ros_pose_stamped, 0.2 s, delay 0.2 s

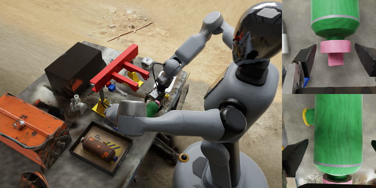R 415 -22 49, 17 45 -88, 98 -18 10, 97. L 443 133 43, -9 -47 -88, -98 19 0, 65. Camera 40 778 1189, 32 -58 -75, -87 -49 1
right_pose: {position: {x: 0.4154, y: -0.0221, z: 0.0487}, orientation: {x: -0.736, y: -0.630, z: -0.218, w: 0.117}}
right_gripper: {position: 0.0969}
left_pose: {position: {x: 0.4430, y: 0.1326, z: 0.0429}, orientation: {x: 0.616, y: -0.748, z: 0.158, w: 0.188}}
left_gripper: {position: 0.0646}

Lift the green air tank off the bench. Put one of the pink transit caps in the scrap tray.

right_pose: {position: {x: 0.4152, y: -0.0191, z: 0.0372}, orientation: {x: -0.736, y: -0.631, z: -0.218, w: 0.113}}
right_gripper: {position: 0.0472}
left_pose: {position: {x: 0.4437, y: 0.1351, z: 0.0399}, orientation: {x: 0.623, y: -0.744, z: 0.155, w: 0.186}}
left_gripper: {position: 0.0126}
